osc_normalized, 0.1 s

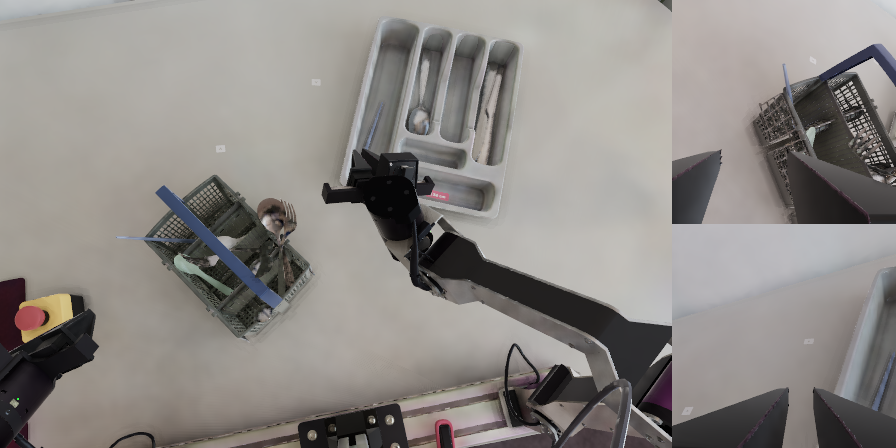R 411 -91 151, 89 14 -44, 1 -96 -29, 15. L 229 308 219, 64 -18 -75, 15 -92 35, 39. Camera 147 -1 762, 26 -5 -96, -19 -98 0

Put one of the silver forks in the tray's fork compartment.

[-0.055, 0.052, 0.008, 0.011, -0.067, 0.092, 0.63, 0.000, 0.000, 0.000, 0.000, 0.000, 0.000, 0.07]
